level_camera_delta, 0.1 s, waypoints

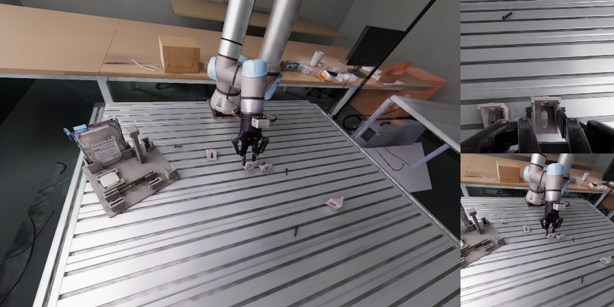R 149 463 401, 13 87 -48, -97 0 -25, 35. Camera 508, 13 73 68, 98 -17 0

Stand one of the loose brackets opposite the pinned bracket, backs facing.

R492511493499493500465
